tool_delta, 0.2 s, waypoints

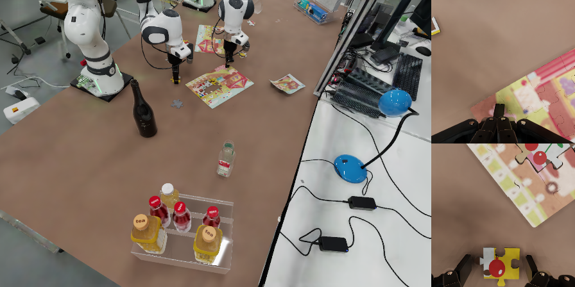R -164 864 1022, -1 100 1, 7 1 -100, 74. L 123 858 1147, -1 100 1, 20 1 -98, 0. Camera 873, 5 82 56, 100 -6 0

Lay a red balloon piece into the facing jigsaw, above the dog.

R501498501500501500501 L500499513500500500501
